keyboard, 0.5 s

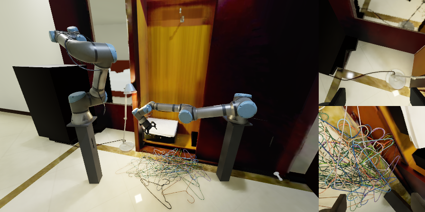R -50 743 1163, 59 80 4, 64 -50 59, 88. L -701 67 1307, -2 87 49, 100 0 3, 88. Camera 1149, 0 35 94, 100 -1 0

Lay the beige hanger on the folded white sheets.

R> d16 f60 s5 k6 e2 j2
